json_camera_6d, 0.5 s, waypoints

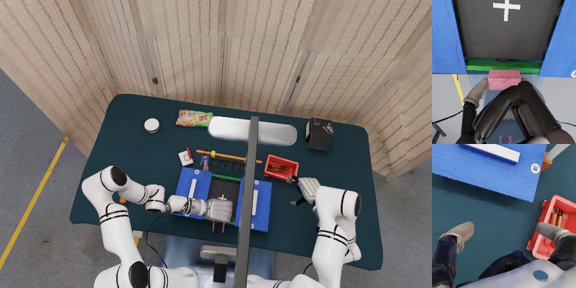R 307 197 1081, -41 30 86, -7 -95 30, 75, tips 13 81 137, 5 146 152, -8 77 94, -25 82 78, -43 75 77. L 14 301 1082, -4 68 73, 99 11 -5, 47, tips 22 90 125, 44 129 144, 34 76 79, 51 74 70, 61 80 51. Camera 1205, 2 -46 -89
{"right": {"position": [0.307, 0.197, 1.081], "rotation": [-0.911, -0.064, -0.406, -0.068, -0.951, 0.302], "gripper": 0.075, "thumb": [0.013, 0.081, 0.137], "index": [0.005, 0.146, 0.152], "middle": [-0.008, 0.077, 0.094], "ring": [-0.025, 0.082, 0.078], "little": [-0.043, 0.075, 0.077]}, "left": {"position": [0.014, 0.301, 1.082], "rotation": [0.114, -0.722, 0.682, 0.993, 0.112, -0.046], "gripper": 0.047, "thumb": [0.022, 0.090, 0.125], "index": [0.044, 0.129, 0.144], "middle": [0.034, 0.076, 0.079], "ring": [0.051, 0.074, 0.070], "little": [0.061, 0.080, 0.051]}}

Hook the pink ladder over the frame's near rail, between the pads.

{"right": {"position": [0.307, 0.197, 1.081], "rotation": [-0.912, -0.064, -0.406, -0.067, -0.951, 0.302], "gripper": 0.080, "thumb": [0.013, 0.082, 0.136], "index": [0.005, 0.146, 0.152], "middle": [-0.008, 0.077, 0.094], "ring": [-0.025, 0.082, 0.078], "little": [-0.043, 0.075, 0.077]}, "left": {"position": [0.012, 0.307, 1.090], "rotation": [0.143, -0.725, 0.674, 0.988, 0.149, -0.049], "gripper": 0.000, "thumb": [0.022, 0.090, 0.125], "index": [0.044, 0.129, 0.144], "middle": [0.034, 0.076, 0.079], "ring": [0.051, 0.074, 0.070], "little": [0.061, 0.080, 0.051]}}
